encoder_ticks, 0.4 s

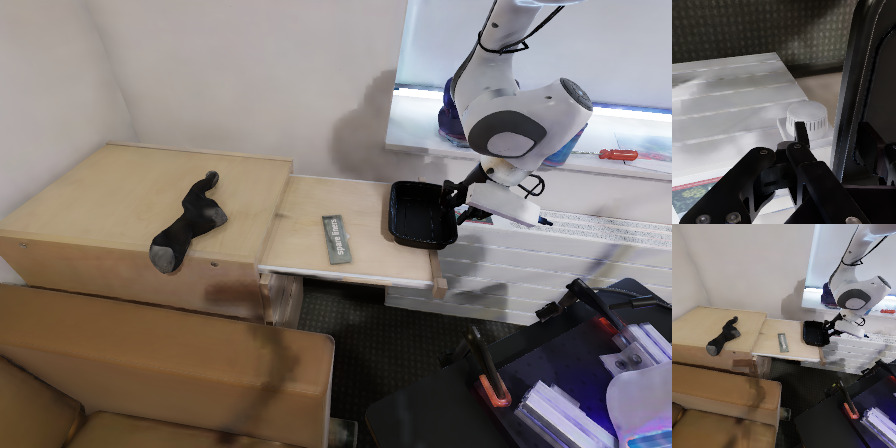R joints 12 35 -16 -133 114 164 -78, 473 -91 -5, 32 8 -94, 55 79 26, 42. Camera 67 422 480, 67 -34 -66, -42 -91 5
2184,2449,1865,539,3350,3919,1164,42

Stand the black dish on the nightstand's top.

2182,2459,1870,547,3356,3908,1162,0
